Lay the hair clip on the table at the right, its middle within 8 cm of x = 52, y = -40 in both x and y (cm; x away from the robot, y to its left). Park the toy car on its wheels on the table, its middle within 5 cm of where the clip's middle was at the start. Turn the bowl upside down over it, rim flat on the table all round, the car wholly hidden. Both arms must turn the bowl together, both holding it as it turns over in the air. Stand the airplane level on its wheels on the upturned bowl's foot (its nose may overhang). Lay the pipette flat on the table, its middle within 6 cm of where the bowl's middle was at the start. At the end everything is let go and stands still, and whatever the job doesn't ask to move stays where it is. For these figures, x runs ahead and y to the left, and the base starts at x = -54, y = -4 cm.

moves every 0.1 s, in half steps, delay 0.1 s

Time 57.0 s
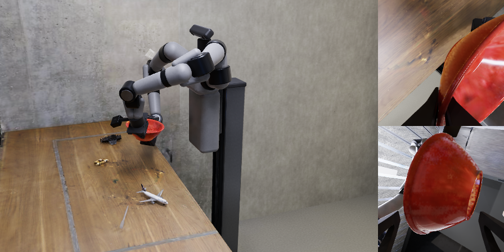C520 R456665687497448414486585449089e455624792 L453666660513584553516445582006e511582619

R495488485501500503491
R496492494499500502491
R496496500499500502482
R496496500499500502482
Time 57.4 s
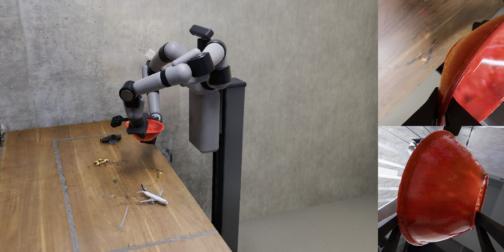C520 R456664685497449414486585450075e454624791 L453666660513584553516445582006e511582619

R496496500499500502482
R496496500499500502491
R496496500499500502491
R481492503502502516491 L481496505503502514494
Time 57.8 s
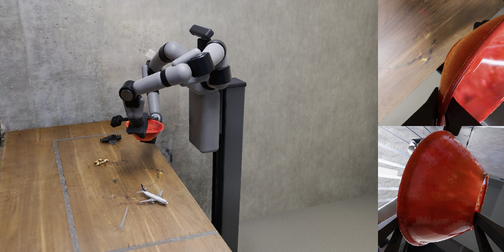C520 R455664685498449414486585450075e454623791 L453666660513584553516445582006e511582619

R465486508503504529490 L462492509504504527494
R455480510504506538490 L446486511506504539494
R457484511506506539490 L447488514506504539494
R457484511507506542490 L447488514508506540494
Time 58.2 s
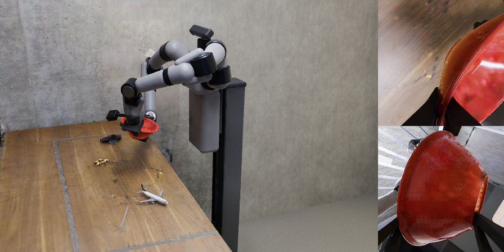C520 R447661687506452413465581453075e453619791 L443663661495583555531449580006e514582618

R454482512507506542490 L445486513508506540494
R456480513507504542490e505476510 L448484512508504540494
R459480512507504542490e505478510 L449482514508504540494
R463480511506504539490 L452482513507504537494
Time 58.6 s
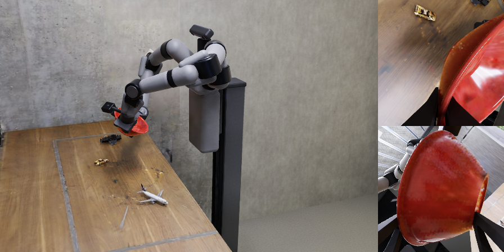C520 R438658688514459410443571458075e453614792 L433660664476577559547455576006e517583616

R463478513508504540490 L456484513508504535494
R463476513510504540490 L452478513508504540494
R465472512509504542490 L452474513510504540494
R468474511508504540490 L457476511510504540494
